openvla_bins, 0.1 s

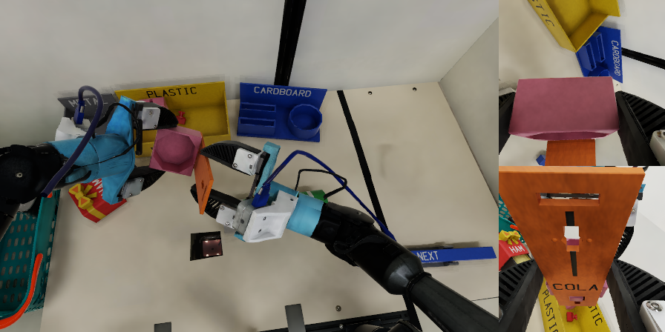R -73 9 479, -91 -37 19, 30 -90 -33, 56. L -152 -35 519, 43 -18 88, 33 -88 -34, 77. Camera 706, 2 -42 -91

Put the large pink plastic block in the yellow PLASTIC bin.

128 128 128 128 128 128 45 125 126 131 128 128 128 101
